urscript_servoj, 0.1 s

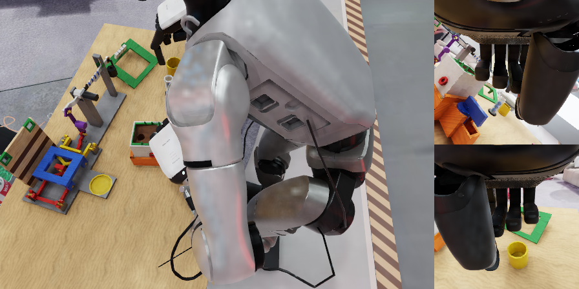R joints 46 -72 -36 -22 -27 -13 -29, 148 -216 268, -8 26 -96, 92 39 3, 63, tips 7 75 203, -10 191 197, -14 79 131, -32 79 122, -51 87 115. L joints -21 49 -44 4 56 -32 63, 60 -19 293, -35 -87 -34, -67 49 -55, 13, tips -57 -100 196, -69 -158 185, -50 -79 119, -66 -78 108, -83 -83 96. Camera -54 359 879, 8 -48 -87, -99 -17 0
servoj([0.7979, -1.2614, -0.6320, -0.3810, -0.4774, -0.2328, -0.5088]) # right
rq_move(104) # right
set_thumb([0.007, 0.075, 0.203]) # right
set_index([-0.010, 0.191, 0.197]) # right
set_middle([-0.014, 0.079, 0.131]) # right
set_ring([-0.032, 0.079, 0.122]) # right
set_little([-0.051, 0.087, 0.115]) # right
servoj([-0.3707, 0.8618, -0.7767, 0.0747, 0.9802, -0.5614, 1.1036]) # left
rq_move(223) # left
set_thumb([-0.057, -0.100, 0.196]) # left
set_index([-0.069, -0.158, 0.185]) # left
set_middle([-0.050, -0.079, 0.119]) # left
set_ring([-0.066, -0.078, 0.108]) # left
set_little([-0.083, -0.083, 0.096]) # left

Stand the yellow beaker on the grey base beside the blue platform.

servoj([0.5852, -1.3700, -0.4055, -0.1925, -0.5500, -0.1406, -0.6410]) # right
rq_move(81) # right
servoj([-0.3260, 0.9200, -0.7626, 0.0949, 0.8620, -0.6496, 1.1520]) # left
rq_move(255) # left
set_thumb([-0.057, -0.099, 0.196]) # left
